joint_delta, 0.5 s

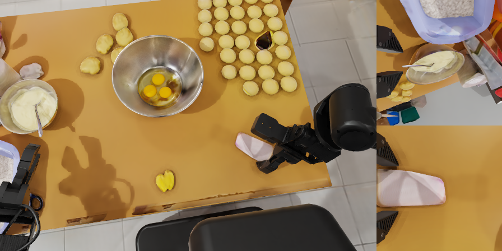R joints -37 -65 52 -132 -89 77 -24, 294 -195 6, 12 18 -98, 83 -56 0, 75. L joints 43 20 44 -127 111 31 21, 365 446 102, 87 -6 -48, 42 -40 82, 32. Camera 133 62 862, 31 -4 -95, -14 -99 0

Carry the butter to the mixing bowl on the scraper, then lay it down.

R462483543495489476501475
